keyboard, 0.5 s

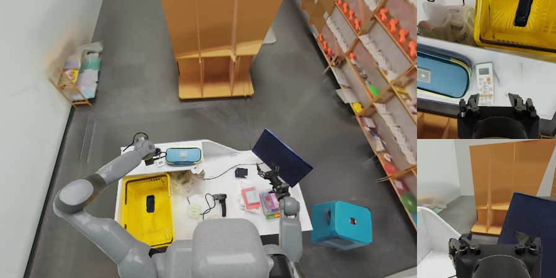R 319 1206 485, -28 29 92, 96 2 28, 89. L -348 1146 508, -10 95 29, -95 -1 -32, 66. Camera 1488, -1 88 47, 100 2 0

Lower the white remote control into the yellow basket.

L> d10 f7 w30 i1 q1 x1
